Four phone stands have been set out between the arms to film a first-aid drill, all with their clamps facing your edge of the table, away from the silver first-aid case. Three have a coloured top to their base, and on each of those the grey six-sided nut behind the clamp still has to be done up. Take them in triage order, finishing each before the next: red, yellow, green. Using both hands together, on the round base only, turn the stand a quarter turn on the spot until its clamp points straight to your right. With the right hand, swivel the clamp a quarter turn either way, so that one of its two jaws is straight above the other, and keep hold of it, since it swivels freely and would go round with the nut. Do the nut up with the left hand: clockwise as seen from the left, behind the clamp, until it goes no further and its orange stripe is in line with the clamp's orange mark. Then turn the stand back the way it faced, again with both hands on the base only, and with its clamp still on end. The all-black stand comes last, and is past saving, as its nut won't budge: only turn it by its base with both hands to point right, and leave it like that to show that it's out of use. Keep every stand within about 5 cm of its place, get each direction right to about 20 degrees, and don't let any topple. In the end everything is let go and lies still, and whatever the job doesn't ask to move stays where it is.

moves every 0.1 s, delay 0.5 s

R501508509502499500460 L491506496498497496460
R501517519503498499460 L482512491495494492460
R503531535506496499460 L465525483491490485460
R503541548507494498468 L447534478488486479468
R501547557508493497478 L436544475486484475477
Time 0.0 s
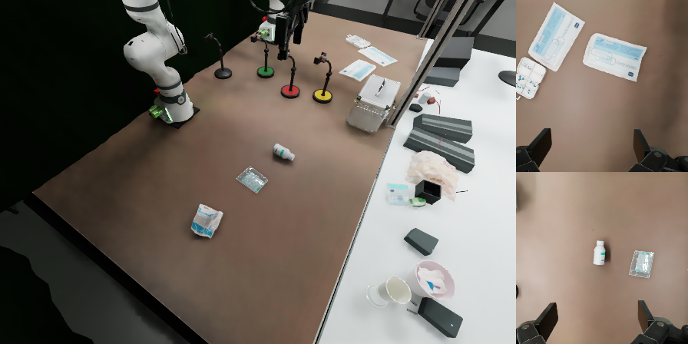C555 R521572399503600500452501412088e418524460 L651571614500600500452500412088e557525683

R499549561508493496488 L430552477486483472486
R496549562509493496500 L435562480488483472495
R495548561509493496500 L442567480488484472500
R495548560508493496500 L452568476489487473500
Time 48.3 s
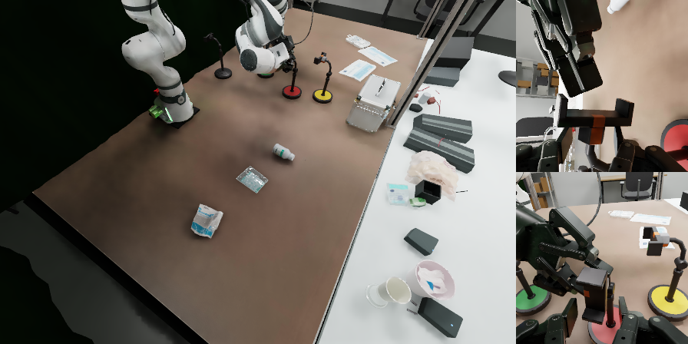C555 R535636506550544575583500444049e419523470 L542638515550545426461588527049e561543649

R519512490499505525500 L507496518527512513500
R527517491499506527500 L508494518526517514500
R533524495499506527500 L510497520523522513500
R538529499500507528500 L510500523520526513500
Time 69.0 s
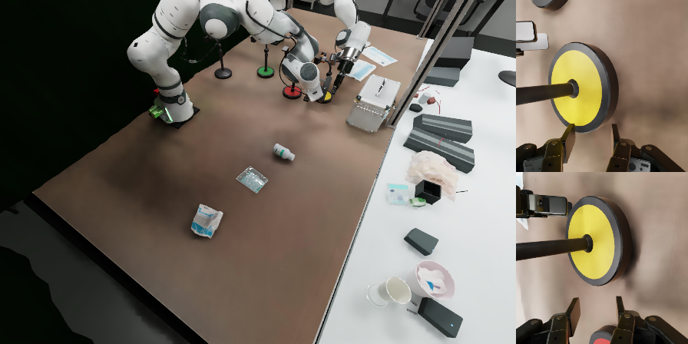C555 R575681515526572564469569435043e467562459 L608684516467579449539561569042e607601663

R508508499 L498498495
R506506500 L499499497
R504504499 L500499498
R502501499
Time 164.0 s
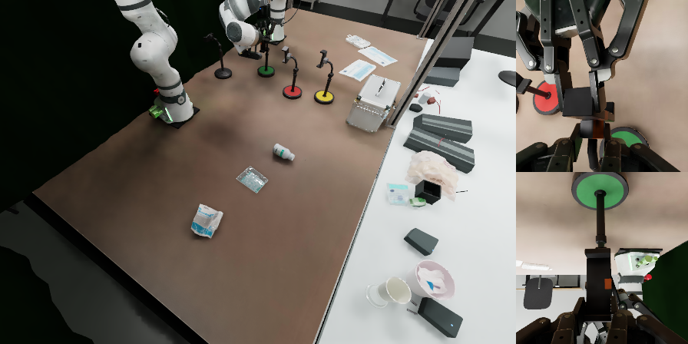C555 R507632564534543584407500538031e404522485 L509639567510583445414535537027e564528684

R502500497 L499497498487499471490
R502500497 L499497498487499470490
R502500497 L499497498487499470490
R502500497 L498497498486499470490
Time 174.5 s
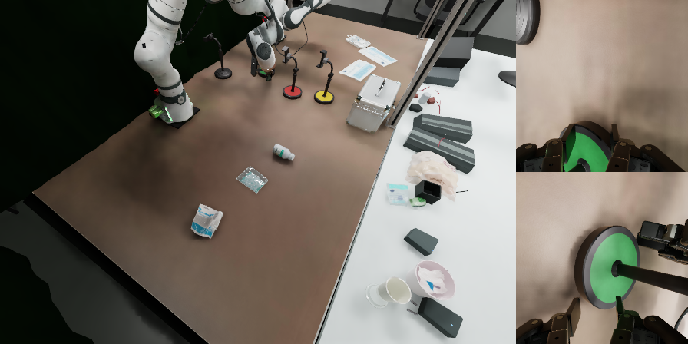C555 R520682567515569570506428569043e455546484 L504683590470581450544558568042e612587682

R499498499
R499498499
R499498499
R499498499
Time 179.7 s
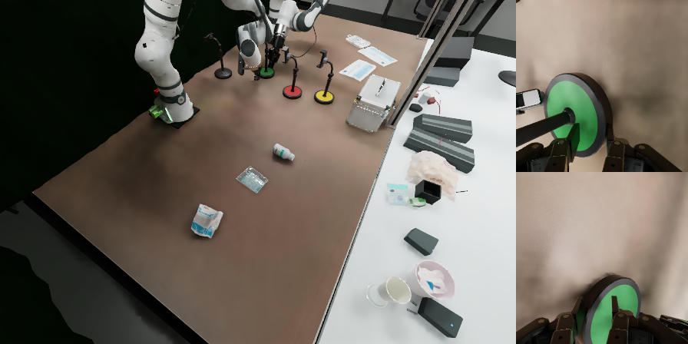C555 R502683567516572567508431572033e449541486 L520683583472583453544555571033e611579687

R506501503501500499500 L492502503498501503500
R509502509502499499500 L488505504496503505500
R512499512 L485501500496503505500
R516495516 L482498496497502505500
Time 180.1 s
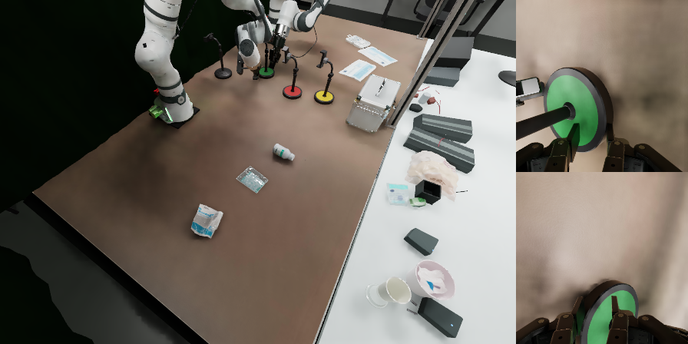C555 R501683569516572567508431572033e449541486 L521683582473584453544555571033e611579687

R514495517 L485498494498502505500
R513495518 L487498492498502505500
R511495521 L489498489498502505500
R508496523 L492499486498502505500
R507496526 L494500482498502505500
R505496529 L496501479497502505500
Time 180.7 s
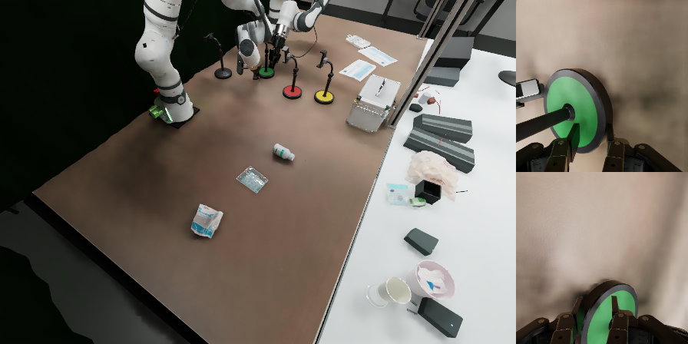C555 R501683569516572568507431572033e449541486 L521683582472583452545555570033e611579687

R505496530 L495502478497502505500
R507497529 L492502478497502505500
R509497526 L489503481498503505500
R512498523 L486503484498503506500
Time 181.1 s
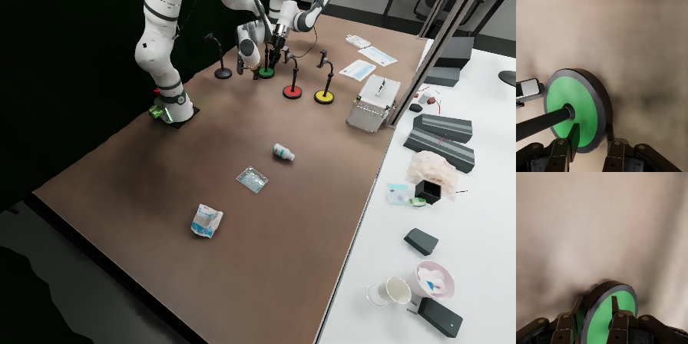C555 R500683569515572568507431572033e449541487 L521683582472583452545555570033e611579687

R515498519 L483503488499503506500
R517499516 L482504492499503506500
R518500513 L481503495499503506500
R518500512 L481503496499503506500
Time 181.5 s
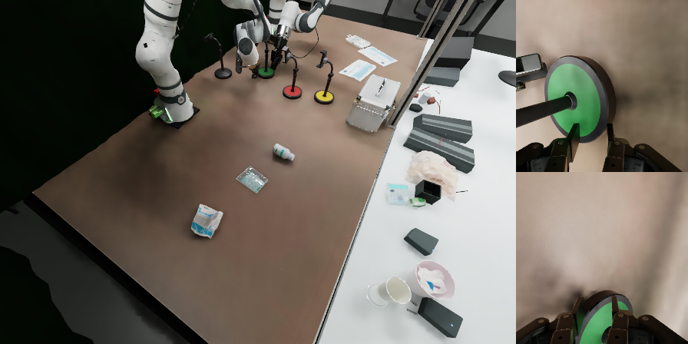C555 R498683572514572568507431572033e449541488 L524683578473583451545556570033e611580686

R518500512 L481503496499503506500
R518500512 L481503496499503506500
R518500512 L481503496499503506500
R518500512 L481503496499503506500
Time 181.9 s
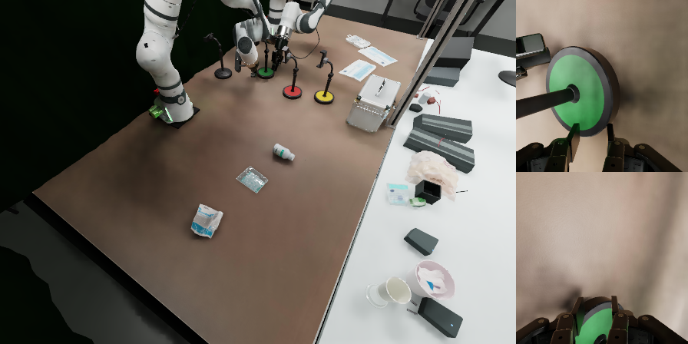C555 R497682574514572568506430572033e448541489 L525683576474583450545556570033e611580685

R515500508 L484503498499503506500
R511500505 L488502500499503506500
R505500500 L494501502499503506500
R500500496 L500500504499503506500
R494496495 L505496505499503506500
R489492494 L511492506499503505500
R489492495500496496500 L507489514500506500500
R490493497499491493500 L502488522501510494500
R492495499497484488500 L490483535501516487500
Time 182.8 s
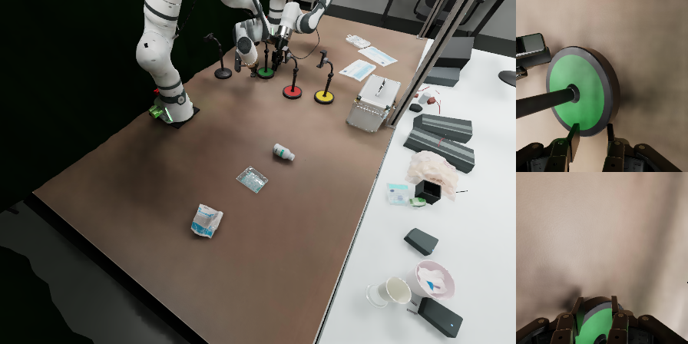C555 R497682574515571568506430571033e448541489 L525683576473583451545556570033e611579685

R492498500496478484500 L482478544502522481500
R490500501495474482500 L476477549501525477500
R489501501495472481500 L475481551501526474500
R488502501494472480500 L474487549499526472500
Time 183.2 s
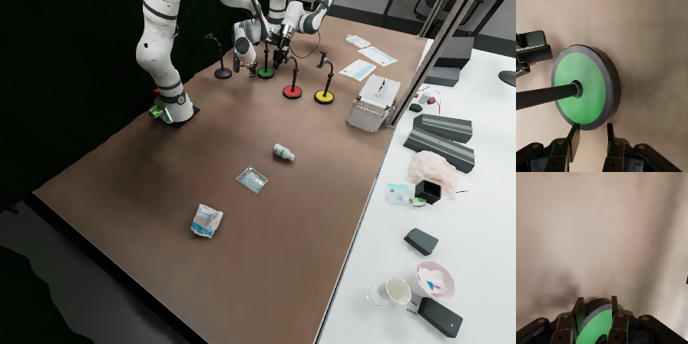C555 R495681573516571569504430571033e447539489 L527681577469582451545558568033e610577687

R489502500494472479500 L474491546498526472500e437427493
R488501500495471478500 L472496539497527472500e438438489
R488500499495471478500 L470498533496527473500
R488500498495471478500 L467502525495527473500
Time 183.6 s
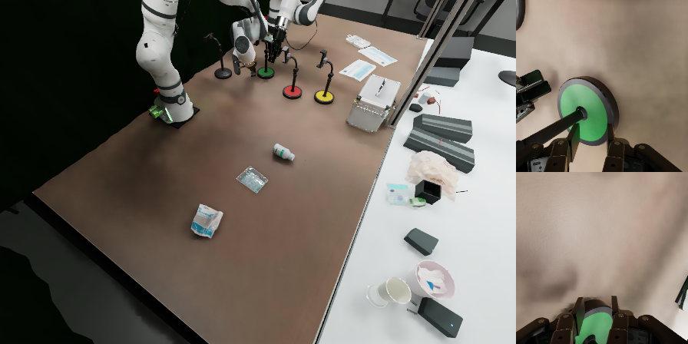C555 R493680573513571569479434572033e445538489 L519673585471586457565550556033e604563687

R488500497495472479500 L462502518494527475500
R487499496495471479500 L458504511493527476500
R486499495495471479500 L455504505492528477500
R486499493495471479500 L454505499491528478500
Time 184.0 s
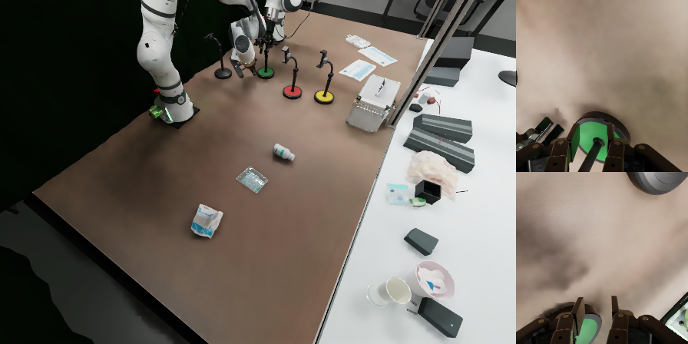C555 R491680573510572568447446565033e443537490 L507668598482590460588533534033e589544684

R485499492495471479500 L454505492490529479500
R484498491495471480500 L455505486490529480500
R483498491495471480500 L457507483491530481500e436492474
R482497490495470480500 L460507479491530482500e449500473
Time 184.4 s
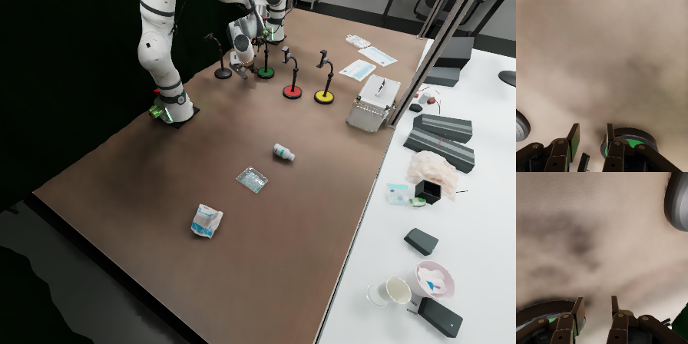C555 R488680572507574567421463549033e441536491 L494669606493591459599511507033e573534677

R481496489496470480500 L463507477491530482500
R479496487496470481500 L466508476492531483500
R478496486496470481500 L468509477493532484500
R475495484496469481500 L472511478494533485500
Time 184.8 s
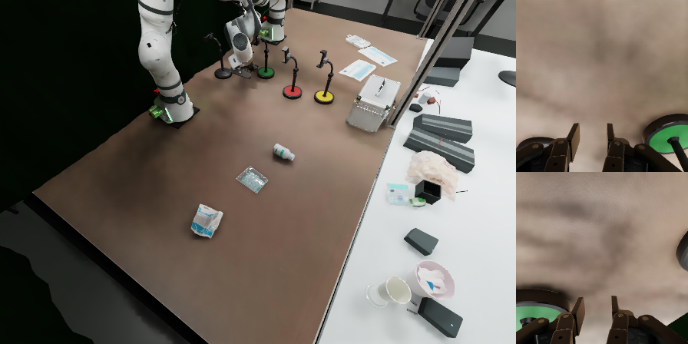C555 R484680570505575566405484526033e438534492 L479671608498588453597490477033e556530667

R472495484497469481500 L474513480496533485500
R468494484497469481500 L476514481497533485500
R466494484498470481500 L478515482497532485500
R461493485498470480500 L480514482497533485500
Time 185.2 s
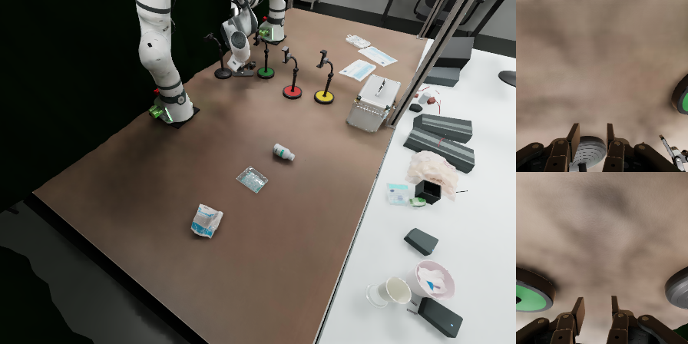C555 R480679568502577564400505497033e434532492 L466672605499584446582470451033e542530661

R457492486499471479500 L482514483497533485500
R450492487499472478500 L485513484497533485500
R445491489500472477500 L486512485498533485500
R439491491500473476500 L487510486499533485500
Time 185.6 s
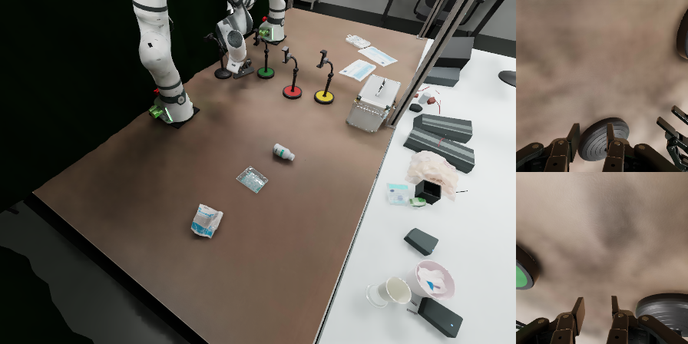C555 R472679563499579562408523468033e428529491 L459673600494581442557455431033e538532656

R436490492500474475500 L488509486499534485500
R440491493500478476500 L490508487499531486500
R444491495501481477500 L492508489499527488500e495506491
R457492496501485482500 L495509492500522491500e494505493
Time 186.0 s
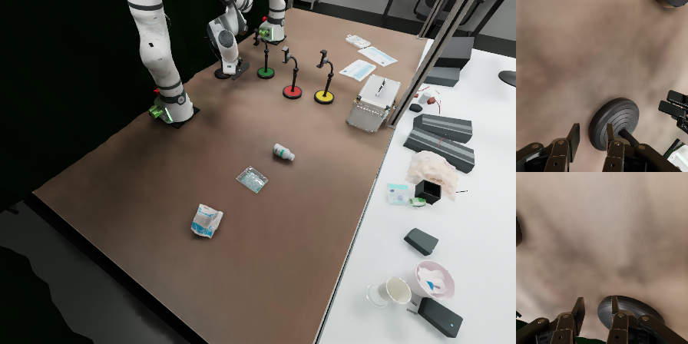C555 R461678559498580560427540444033e419526490 L454673596489580441525445421033e537535652

R467493497501488485500 L497508493500517493500
R481494499500492491500 L500507494500512495500
R490495501500495494500 L502506495500508497500
R495496502500497497500 L504506496500505499500
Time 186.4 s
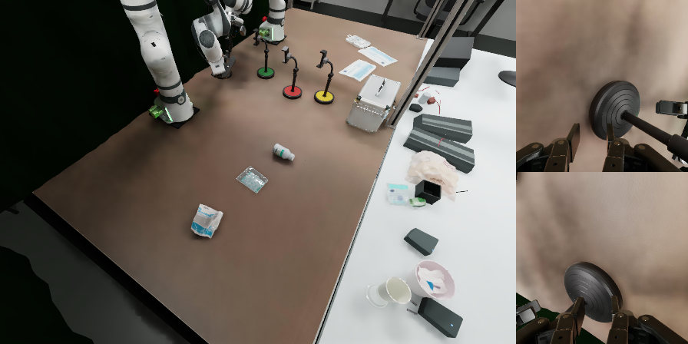C555 R443677557502579561453554430033e406523490 L450673593485580443492441420033e536536650

R496497503 L505506496500504499500
R495499503 L505506496501503500500
R494499503 L505506496
R495499503 L505505497
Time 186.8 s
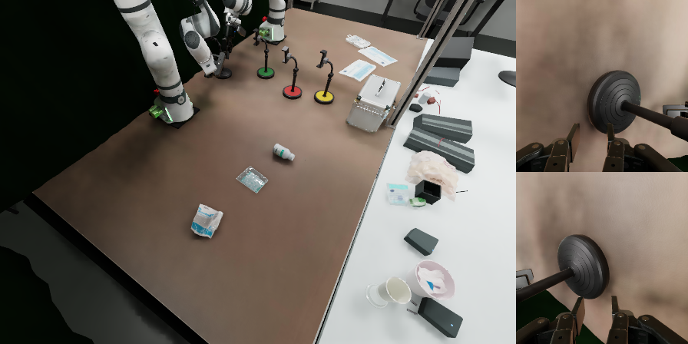C555 R433676556507578562469560427033e396522488 L448674592482581444476442422033e534536650

R496499502 L503504498
R498499501 L500502499
L498501500
L497501501
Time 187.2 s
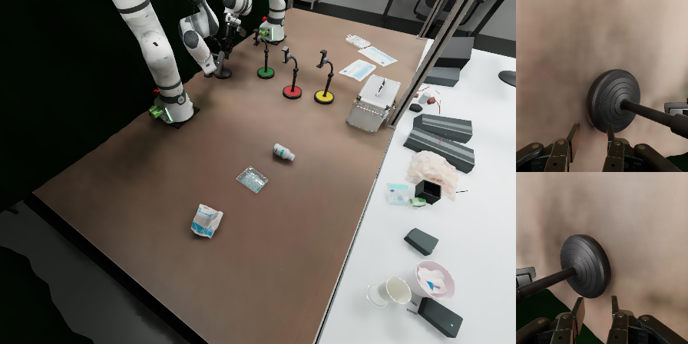C555 R433675556508578562471561426033e394522487 L448674592482581445474442423033e534536650

L498501501
hold
hold
hold
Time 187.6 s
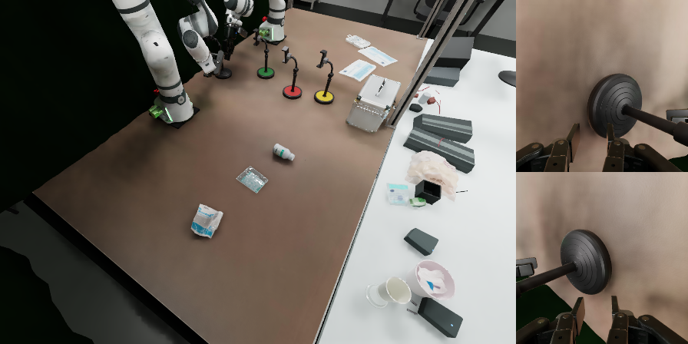C555 R432675557507578562472561426033e394522487 L450675591481582445473442423033e534536649

R503507503499501501478 L506507494500499500478
R506514508499501501478 L512514488500499500479
R508521511499501501481 L515520482500499501482
R510528514498500501492 L516524478501498501491
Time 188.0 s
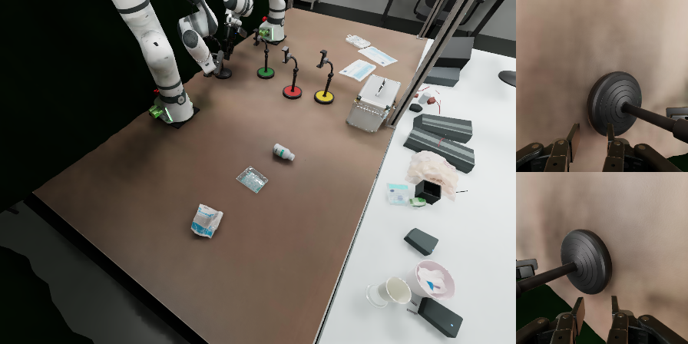C555 R432675557507578562472561426033e394522487 L449675591481582445472442423033e534536649

R510532513 L509525482501498502500e502519478
R510533511498499502500 L502526486501498502500e497519478
R510530508498500502500 L495521492
R510526505 L490516496
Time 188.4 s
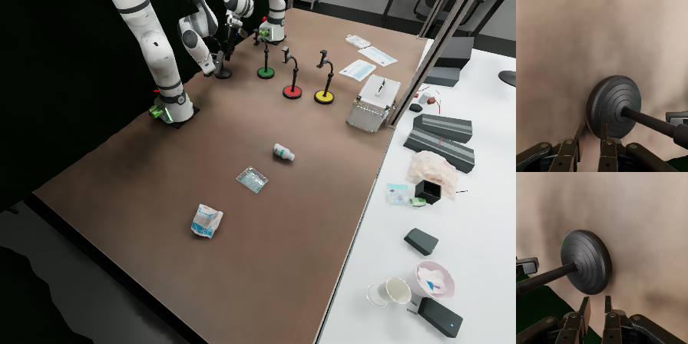C555 R432675557508578562471562427015e395522488 L451676590481581445471442424015e535537648

R509520504 L491509498
R508514503 L494504498500498502500
R508511502 L497502497500497502500
R508509501 L498500497499497501500
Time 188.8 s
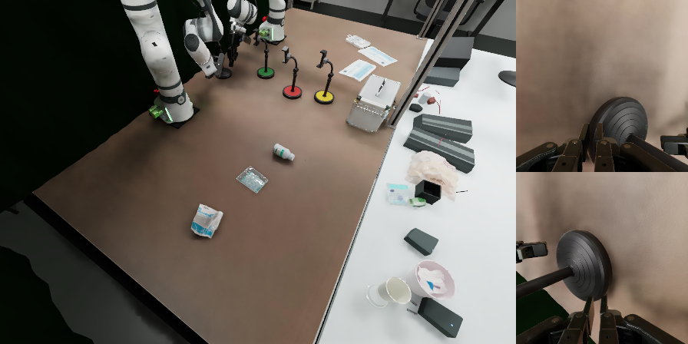C555 R433680560508578562471562427012e407523492 L456683584482582445471442424011e536542643

R509508500 L498500498499497501500
R509508500 L498500499
R508508500
R505507500
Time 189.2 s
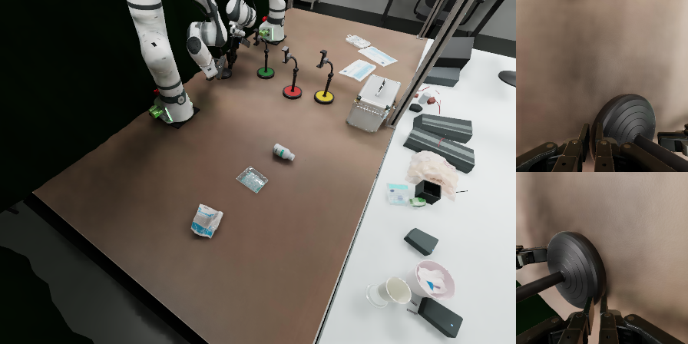C555 R433684561507578562470561426012e415525494 L454686584481582446471443423011e535544640

R502505500
R499502500
hold
hold
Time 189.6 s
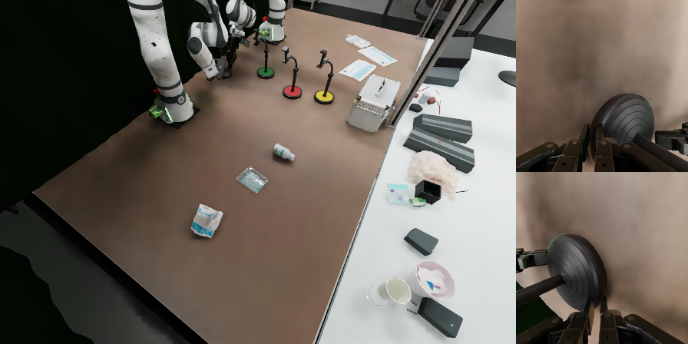C555 R434685562507578562470561426012e417526495 L453686584480582446472443423011e535545640

L500500498
R499500501 L499502496
R500501502 L497504494
R501502504 L496504491e491504496
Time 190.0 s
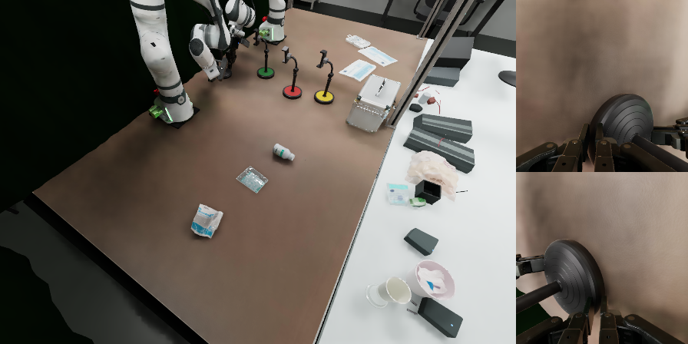C555 R436686562507579561470561426012e421527495 L453686584481582445473442423011e535545640

R502502506 L494505489e489505496
R504502504500499500500 L492505491500499501500
R506502502499497500500 L491505493501498501500
R509502500499495499500 L487505497502496503500
R513503497499493498500 L484505499502494503500
R517503496500492497500 L480505501502492504500e487507494
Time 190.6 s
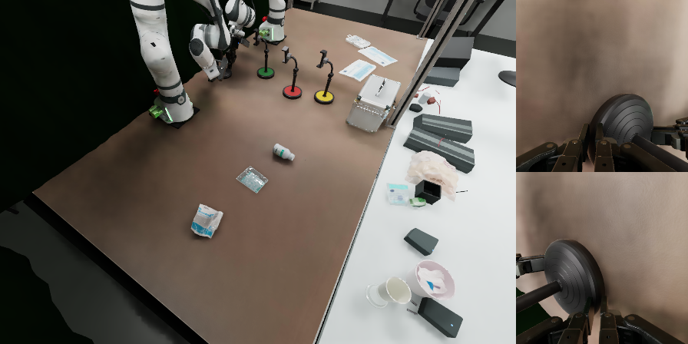C555 R436686562507579561471561426012e421527495 L453686584481581445473442423011e534545640

R521503494500492496500 L477505504502491504500
R525503493500490495500e510503499 L474505504503491505500
R529503493500487494500e512503498 L473504504503490505500e487509492
R529503493500489495500 L475504502503491505500e488510491
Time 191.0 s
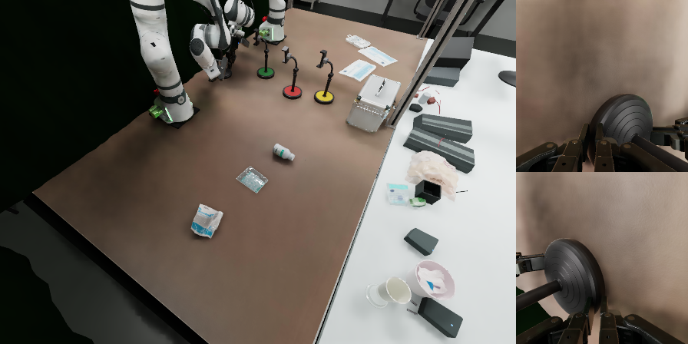C555 R436686561506579561474561425012e421527495 L453686584482581444475441423011e532544641

R530503493500488494500e513504498 L475504501503493504500e489510491
R531503494500489495500 L477504498503491504500
R523503497500493496500 L481505497503492503500
R512503502500493498500 L486505495503492503500
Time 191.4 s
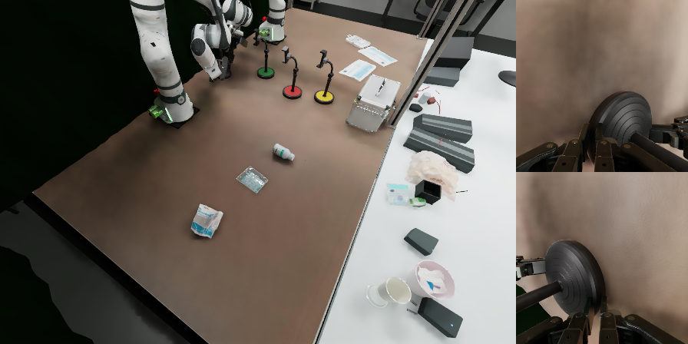C555 R436686561505579561477561424012e421527495 L450686584483581443482441421011e530544641

R509503503500491497500e509504502 L490504494503492503500
R508503505500492498500 L493505493503493502500
R507503505500494499500 L494505493503494502500
R503503506500495500500 L496505492503494501500
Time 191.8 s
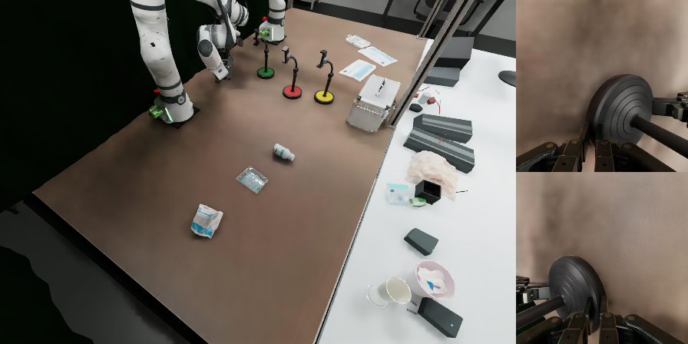C555 R444686559504579562488562422012e423528494 L444686585484580443490441420011e527545640

R500503506500496501500 L498505492503495501500
R499503505500497501500 L499505493502496500500
R498503504 L500505493502497500500
R498503504 L500505493
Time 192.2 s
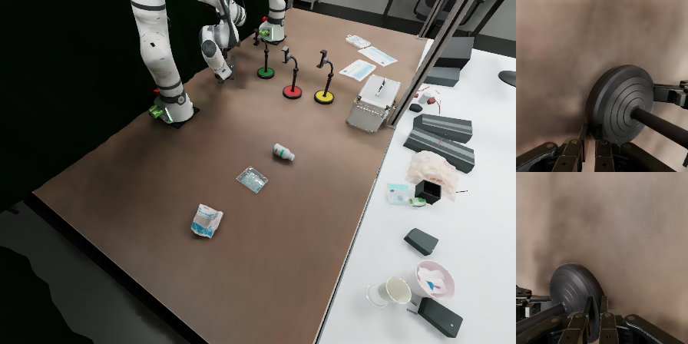C555 R447686559504579562494562422012e424528494 L441686585484580443496441419011e526546639

R498503504 L501505493
R498503504 L501505494
R498503505 L501505494
R498503505 L501505494
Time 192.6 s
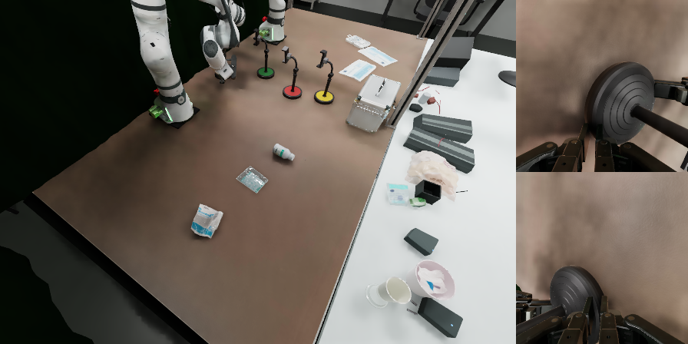C555 R448686559503579562496562421012e425528493 L440686584485581443499442419011e525547639

R498502505 L501505494
R498502505 L501505494
R498502504 L501505494
R498502505 L501505494
R498502504 L501504495
R498501503 L500504496
R498498500 L501500499
R499495496 L501497501
R498489492 L502491506
R497483487 L503485510
R495482488500499505500 L506481517500496499500
R492480490500497508500 L511478522497493498500
R484477495501499512500 L520479520496497496500
R475476498501501516500 L525480516496503494500
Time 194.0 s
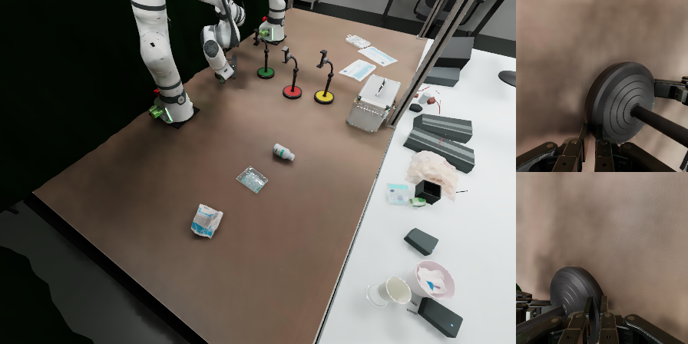C555 R449686558502579562498562421012e425528493 L440686584485581443500442418011e525547639

R465478500501508511500 L528483506497510492500
R458480501501514506500 L528486498499515491500
R458482501501515501500 L524490496501518492500
R462484500500514498500 L520493496502518493500
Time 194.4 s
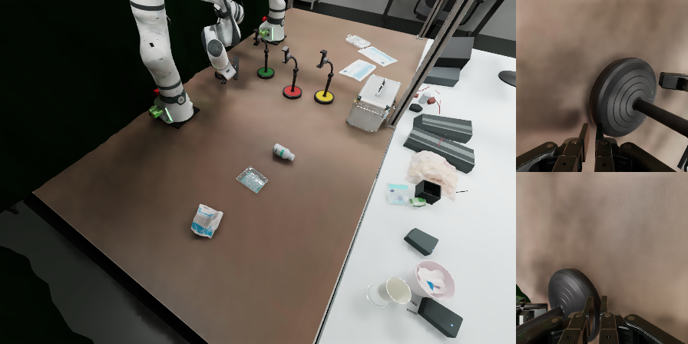C555 R450685556498579561495561421012e423527492 L439684587486580442503442419011e525545640

R473485498500510496500 L516495498502516494500
R482487496499508495500 L512495500502513495500
R489489495499504496500 L507494502502510496500
R493491494499502497500 L504493503502507498500
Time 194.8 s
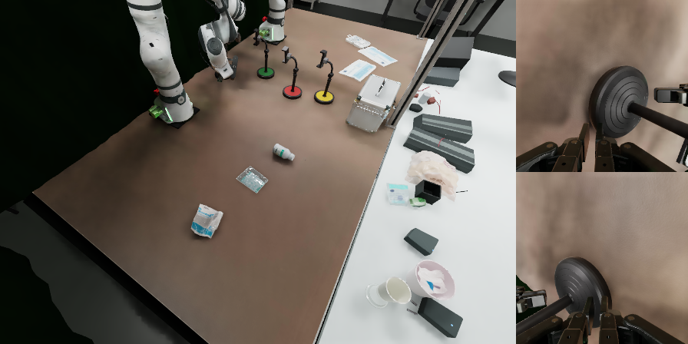C555 R444682557495578562481560423012e418525491 L444681588487579440494439421011e526541644

R495492495 L503492503501505499500
R496492495 L503492503501504499500
R495492495 L503493502501504499500
R495492495500499497500 L503493503501504499500
